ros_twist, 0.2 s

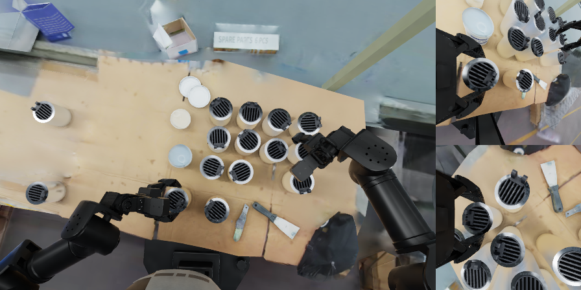R 430 -396 73, 0 1 -100, 72 70 1, 82. L 245 37 71, -3 -58 -81, -100 4 1, 82. Camera 341 -89 980, 11 0 -99, 4 -100 0

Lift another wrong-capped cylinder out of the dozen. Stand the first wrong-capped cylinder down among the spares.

right_twist: {linear: {x: -0.007, y: -0.001, z: 0.104}, angular: {x: 0.00, y: 0.00, z: 0.00}}
right_gripper: {position: 0.062}
left_twist: {linear: {x: 0.001, y: 0.005, z: 0.064}, angular: {x: 0.00, y: 0.00, z: 0.00}}
left_gripper: {position: 0.063}
